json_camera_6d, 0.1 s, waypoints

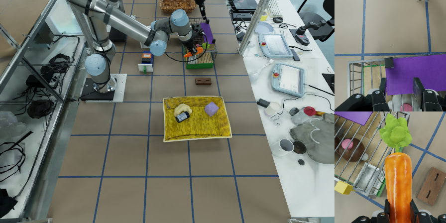R 161 -377 1104, 34 25 91, 51 76 -40, 28. L 274 -705 1269, 40 45 79, -1 87 -49, 40. Camera 979, 0 -50 -87
{"right": {"position": [0.161, -0.377, 1.104], "rotation": [0.791, -0.597, -0.135, 0.507, 0.762, -0.402], "gripper": 0.028}, "left": {"position": [0.274, -0.705, 1.269], "rotation": [0.915, -0.187, -0.358, -0.013, 0.872, -0.490], "gripper": 0.040}}

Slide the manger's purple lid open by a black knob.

{"right": {"position": [0.232, -0.462, 1.142], "rotation": [0.491, -0.871, -0.029, 0.842, 0.483, -0.241], "gripper": 0.000}, "left": {"position": [0.294, -0.718, 1.277], "rotation": [0.906, -0.263, -0.331, 0.067, 0.862, -0.502], "gripper": 0.040}}
